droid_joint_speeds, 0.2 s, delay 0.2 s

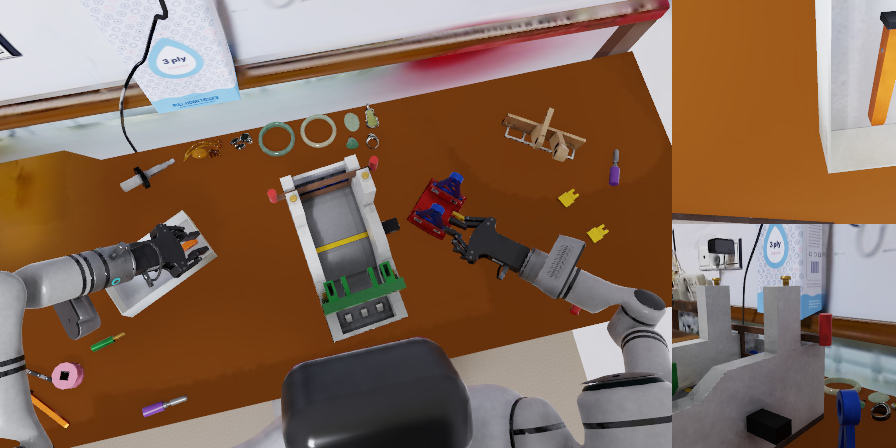R joints -8 101 -89 -42 130 78 -132, 297 -250 62, 68 69 -25, 71 -70 1, 15. L joints -16 -92 82 83 101 85 -292, 354 196 120, 24 -61 -75, 95 32 5, 25. Camera 118 7 975, 25 -6 -97, -22 -97 0

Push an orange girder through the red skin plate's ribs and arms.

[0.00, 0.00, 0.00, 0.00, 0.00, 0.00, 0.00, 0.78, -0.16, 0.08, -0.04, -0.70, -0.06, -0.01, 0.42, 0.61]
